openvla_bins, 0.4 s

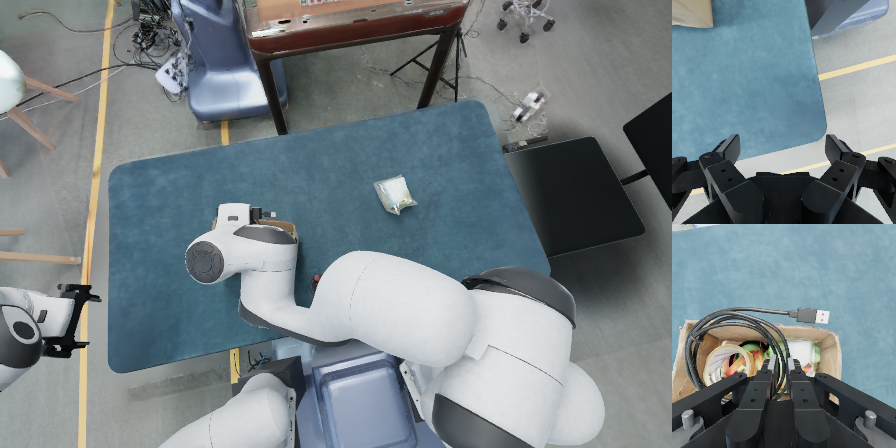R -206 27 826, 1 -11 99, 100 0 -1, 9. L -551 218 704, 0 35 94, -3 94 -35, 85. Camera 1022, 0 -31 -95

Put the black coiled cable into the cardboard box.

127 128 128 128 128 130 0 128 128 128 128 128 128 255
